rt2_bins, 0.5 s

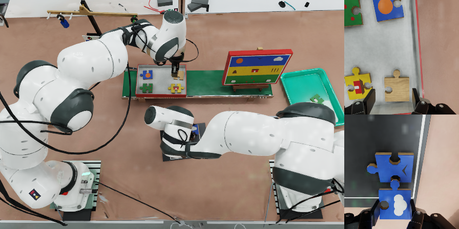R 220 -51 41, 5 -51 -86, 100 10 0, 51. L 509 33 135, 0 0 -100, 99 -12 0, 62. Camera -39 29 1042, 32 3 -95, -1 -100 -3

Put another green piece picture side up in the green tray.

0 128 130 128 128 128 128 224 128 128 128 128 128 128 80
